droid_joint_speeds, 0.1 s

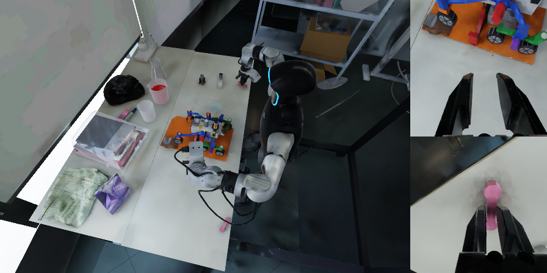R joints -15 -92 24 36 -80 -75 1, 135 -415 20, -1 0 -100, 53 85 0, 10. L joints -88 90 -86 3 -60 11 -65, 295 176 147, 16 -65 -75, -98 -22 -2, 23. Camera 200 532 902, 9 -53 -85, -99 -16 0

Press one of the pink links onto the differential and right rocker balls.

[-0.11, -0.40, -0.05, -0.03, 0.03, -0.35, -0.19, 1.00, 0.00, 0.00, 0.00, 0.00, 0.00, 0.00, 0.00, 0.72]
